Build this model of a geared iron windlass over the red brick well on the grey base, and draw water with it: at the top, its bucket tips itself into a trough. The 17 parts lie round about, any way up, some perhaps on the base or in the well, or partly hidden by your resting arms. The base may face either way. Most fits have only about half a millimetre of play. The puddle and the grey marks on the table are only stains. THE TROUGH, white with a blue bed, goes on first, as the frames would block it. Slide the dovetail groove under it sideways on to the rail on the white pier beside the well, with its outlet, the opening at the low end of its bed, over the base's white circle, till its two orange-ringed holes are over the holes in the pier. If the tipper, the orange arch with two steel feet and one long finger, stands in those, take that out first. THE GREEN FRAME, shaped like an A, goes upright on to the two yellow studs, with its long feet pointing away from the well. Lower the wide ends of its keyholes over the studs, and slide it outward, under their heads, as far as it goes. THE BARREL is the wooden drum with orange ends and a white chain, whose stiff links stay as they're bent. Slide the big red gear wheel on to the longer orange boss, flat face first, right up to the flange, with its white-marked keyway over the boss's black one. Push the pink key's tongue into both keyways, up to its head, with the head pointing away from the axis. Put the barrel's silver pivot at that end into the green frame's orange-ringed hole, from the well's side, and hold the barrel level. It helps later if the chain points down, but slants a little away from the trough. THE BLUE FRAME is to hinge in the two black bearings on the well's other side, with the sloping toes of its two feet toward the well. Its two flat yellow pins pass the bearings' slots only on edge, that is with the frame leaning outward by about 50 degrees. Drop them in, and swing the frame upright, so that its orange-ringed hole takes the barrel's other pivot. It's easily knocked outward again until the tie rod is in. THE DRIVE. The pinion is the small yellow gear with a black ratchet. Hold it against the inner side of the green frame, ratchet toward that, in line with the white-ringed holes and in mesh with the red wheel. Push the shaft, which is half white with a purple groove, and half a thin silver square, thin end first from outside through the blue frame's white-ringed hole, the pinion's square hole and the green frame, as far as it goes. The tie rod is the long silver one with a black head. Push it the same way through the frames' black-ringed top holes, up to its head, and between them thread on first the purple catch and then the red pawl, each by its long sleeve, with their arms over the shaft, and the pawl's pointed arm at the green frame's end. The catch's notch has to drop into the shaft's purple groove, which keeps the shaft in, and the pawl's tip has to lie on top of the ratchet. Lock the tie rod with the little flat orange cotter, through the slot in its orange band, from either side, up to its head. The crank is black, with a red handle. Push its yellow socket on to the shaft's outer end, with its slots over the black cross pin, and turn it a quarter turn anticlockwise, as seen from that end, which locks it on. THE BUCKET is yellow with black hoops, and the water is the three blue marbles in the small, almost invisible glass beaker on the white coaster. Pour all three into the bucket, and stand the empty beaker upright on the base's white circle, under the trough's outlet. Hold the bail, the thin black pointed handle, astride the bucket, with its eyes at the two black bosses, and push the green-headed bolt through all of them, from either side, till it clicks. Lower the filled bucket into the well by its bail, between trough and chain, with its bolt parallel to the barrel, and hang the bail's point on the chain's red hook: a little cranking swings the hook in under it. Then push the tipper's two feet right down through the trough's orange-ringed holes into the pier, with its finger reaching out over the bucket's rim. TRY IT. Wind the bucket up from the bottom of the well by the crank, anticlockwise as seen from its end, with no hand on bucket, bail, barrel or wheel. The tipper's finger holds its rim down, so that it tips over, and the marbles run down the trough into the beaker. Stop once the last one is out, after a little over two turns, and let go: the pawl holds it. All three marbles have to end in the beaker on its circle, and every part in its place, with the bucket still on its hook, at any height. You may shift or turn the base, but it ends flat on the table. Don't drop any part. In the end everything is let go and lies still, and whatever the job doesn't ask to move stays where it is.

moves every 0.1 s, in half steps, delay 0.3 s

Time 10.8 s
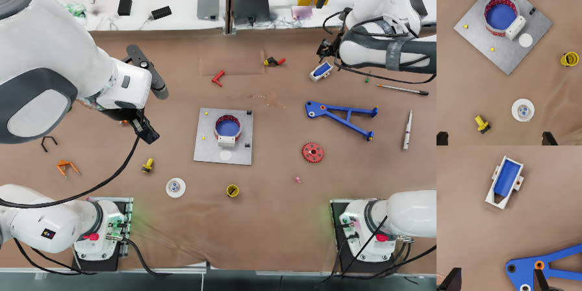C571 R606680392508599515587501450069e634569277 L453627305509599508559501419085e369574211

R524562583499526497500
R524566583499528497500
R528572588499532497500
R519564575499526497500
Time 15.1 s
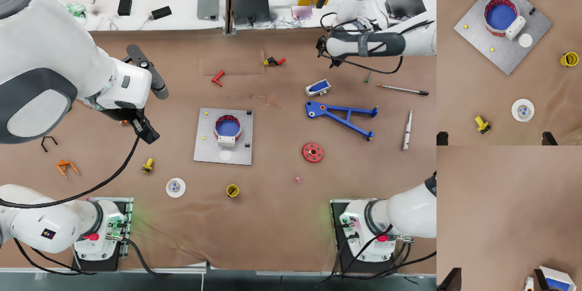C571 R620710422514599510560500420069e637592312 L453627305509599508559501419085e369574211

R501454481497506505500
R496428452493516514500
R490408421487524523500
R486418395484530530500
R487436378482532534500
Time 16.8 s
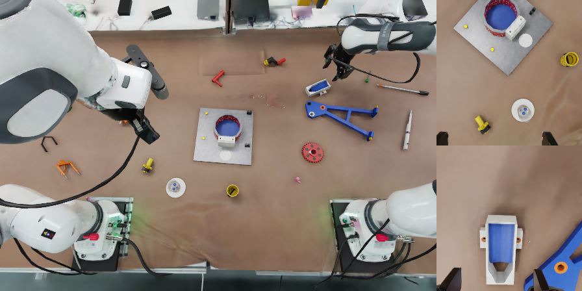C571 R618705400495600494538497408069e640582301 L453627305509599508559501419085e369574211

R492522494503502507500
R493516496503502507500
R492512497503502507500
R494506498504502508500
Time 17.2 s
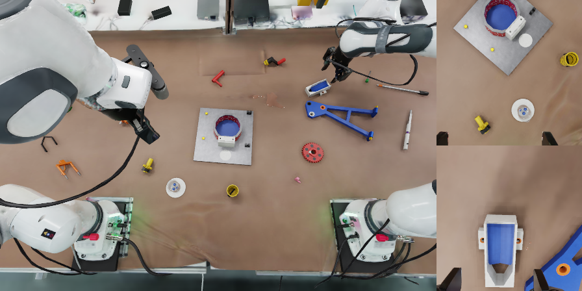C571 R618708400494600495538497408069e640582301 L453627305509599508559501419085e369574211

R494504498504502508500
R494504498504502508500
R494504498503502507500
R494504498503502507500
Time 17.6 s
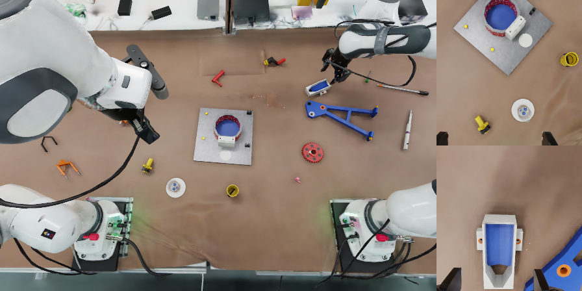C571 R618709399494600494538497408069e640583302 L453627305509599508559501419085e369574211

R494504498503502507500
R495504497503502507500
R495504497503502507500
R495504497503502507500
R495504497503502507500
R495504497503502507500
R496502495
R498500496
R499498497
R499496497
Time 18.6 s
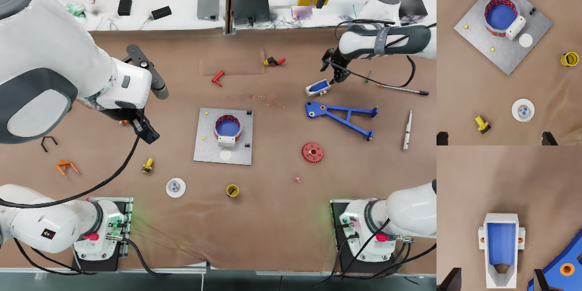C571 R617710400492600495537498407069e641583302 L453627305509599508559501419085e369574211

R499494497
R499496497
R499494497
R499494497
R499494497
R499494497
R499494497
R499496497
R499496497
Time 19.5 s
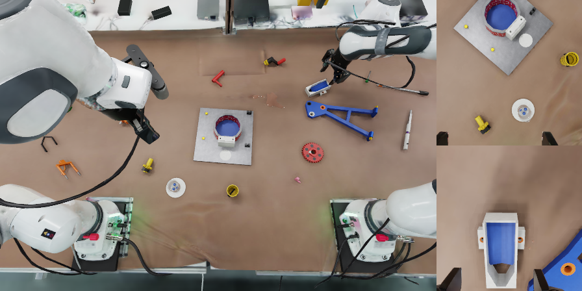C571 R617710399491599496536499407069e641583302 L453627305509599508559501419085e369574211

R501496498
R501496498
R502502497
R501508496503500499500
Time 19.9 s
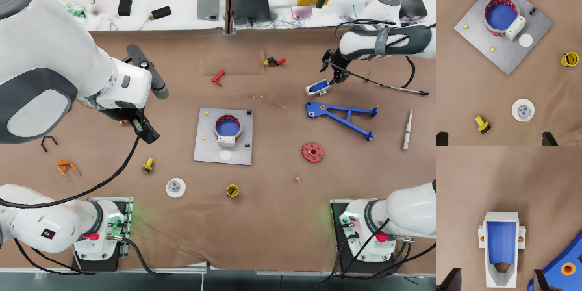C571 R617710399491599496537499407069e641583302 L453627305509599508559501419085e369574211

R501516496
R499522494
R499526497
R498528499
R499530502
R498534503
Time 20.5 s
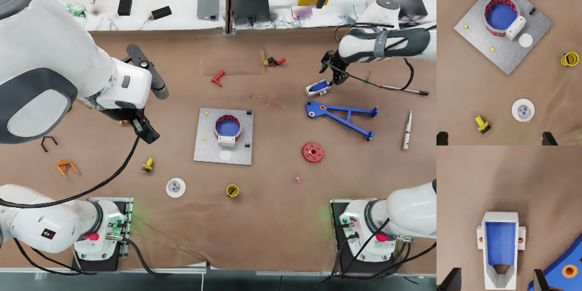C571 R617712399490599497537501407069e641583302 L453627305509599508559501419085e369574211

R499536504
R499536504
R499536504
R499536504
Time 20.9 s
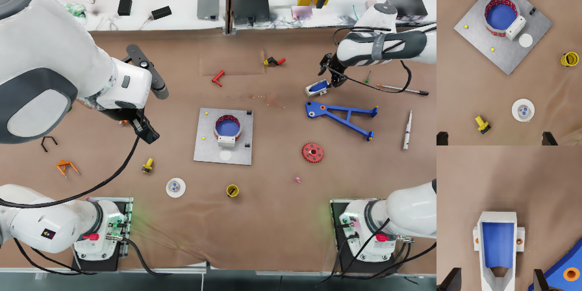C571 R616716398490599497537501407069e641584303 L453627305509599508559501419085e369574211

R499534504
R499536504
R501534506
R502534504
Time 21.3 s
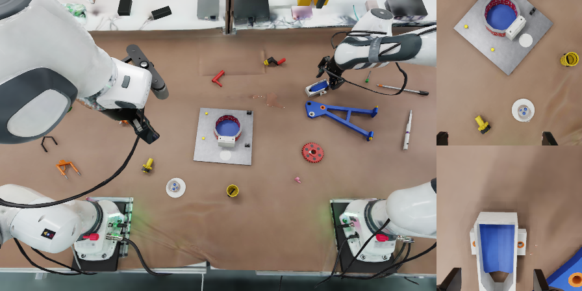C571 R616720398489599497536501407069e642585305 L453627305509599508559501419085e369574211

R502528504
R502526504
R504526505500498493500
R504522505500498493500
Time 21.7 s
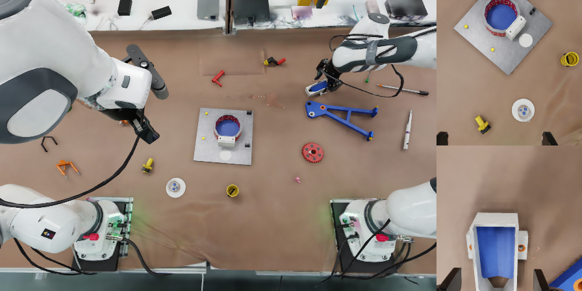C571 R615723398488599497536501407069e642587307 L453627305509599508559501419085e369574211

R504522505500498493500
R503522507502498494500
R504520508502498494500
R504516508502498494500
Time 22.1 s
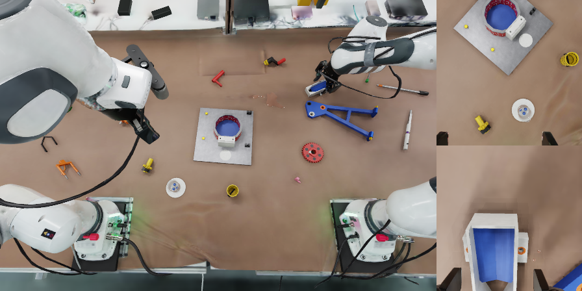C571 R615726397488599496536501407069e642588308 L453627305509599508559501419085e369574211

R506514506500498493500
R506512506500498493500
R506510506500498493500
R506510506500498493500
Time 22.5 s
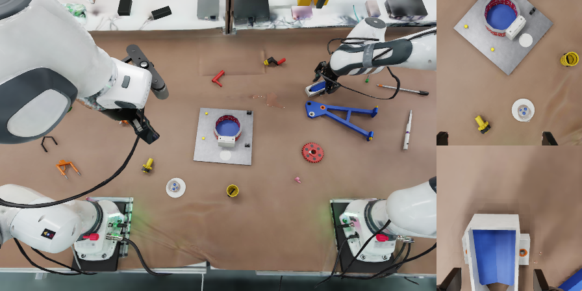C571 R615727398488599497536501407069e642589308 L453627305509599508559501419085e369574211

R506510506500498493500
R506510506500498493500
R504510505499498494500
R501506506
R500504507
R502502508
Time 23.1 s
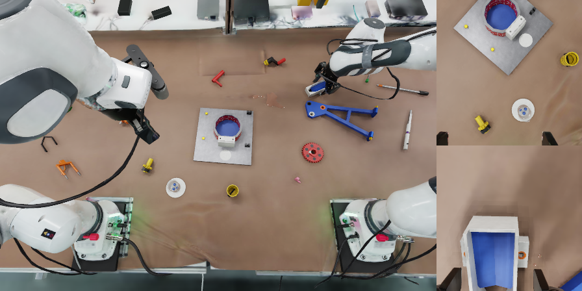C571 R615727397489599497537501407069e641589309 L453627305509599508559501419085e369574211

R502500508
R502500508
R503500507
R501500506
hold
